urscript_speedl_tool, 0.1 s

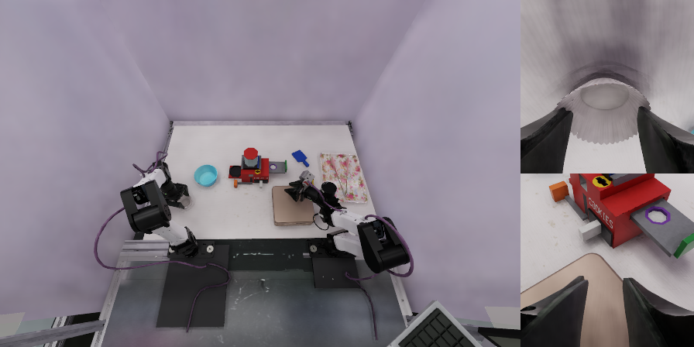R 139 830 420, -80 16 57, 58 1 81, 31. L -370 920 387, -6 100 0, 18 1 98, 61. Camera 945, 1 86 51, 100 -1 0

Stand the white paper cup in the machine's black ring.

speedl(in_tool([0.000, 0.000, 0.000, 0.00, 0.00, 0.00]), a=5) # right
rq_move(166) # right
speedl(in_tool([0.000, 0.000, 0.000, 0.00, 0.00, 0.00]), a=5) # left
rq_move(91) # left
